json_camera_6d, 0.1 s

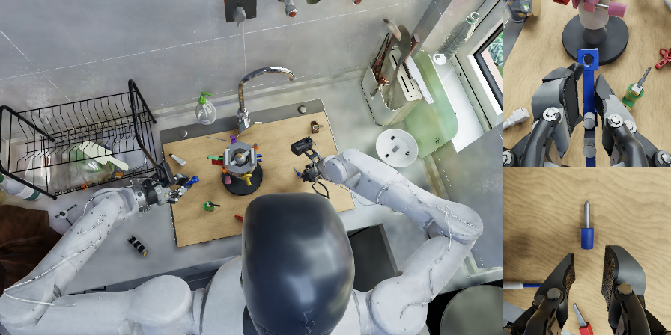R 189 25 1247, -34 12 93, 82 -44 36, 25. L -201 52 1121, 81 -26 52, 44 87 -24, 10. Camera 1243, -1 -32 -95
{"right": {"position": [0.189, 0.025, 1.247], "rotation": [-0.454, -0.889, -0.052, 0.823, -0.442, 0.357], "gripper": 0.025}, "left": {"position": [-0.201, 0.052, 1.121], "rotation": [0.386, -0.425, -0.818, 0.436, 0.866, -0.244], "gripper": 0.010}}

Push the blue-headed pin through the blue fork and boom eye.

{"right": {"position": [0.181, 0.030, 1.265], "rotation": [-0.456, -0.889, -0.049, 0.822, -0.441, 0.361], "gripper": 0.027}, "left": {"position": [-0.201, 0.052, 1.121], "rotation": [0.386, -0.425, -0.819, 0.436, 0.866, -0.244], "gripper": 0.000}}
